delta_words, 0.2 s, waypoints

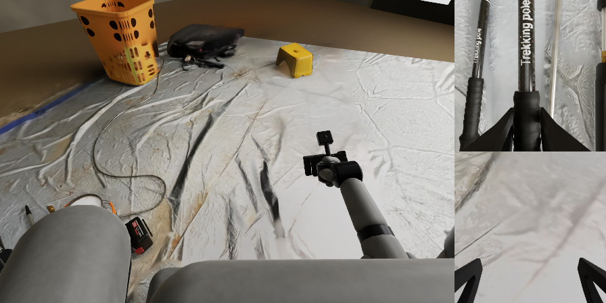R 335 606 539, 12 64 76, 98 -20 1, 89. L -559 629 177, -36 87 33, 67 0 74, 24. Base. Camera 738, 0 72 70, 100 0 0

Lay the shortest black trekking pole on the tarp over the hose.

R right 0 tipaway 0 L right 7 up 10 away 13 tipaway 0 close 24 B500500500
